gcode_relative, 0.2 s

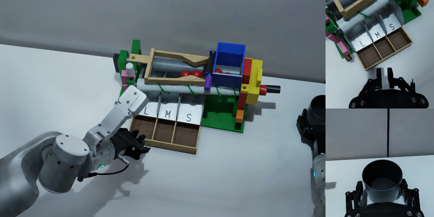R 700 -308 30, 96 1 -26, 1 -100 -1, 70. L 534 108 127, 61 -34 -72, -49 -87 0, 11. Camera 103 -15 1043, 48 8 -87, 15 -99 0

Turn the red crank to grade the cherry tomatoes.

T1 G91 G1 X-26.2 Y0.6 Z8.7 A1.4 B0.2 C0.0 S71.0
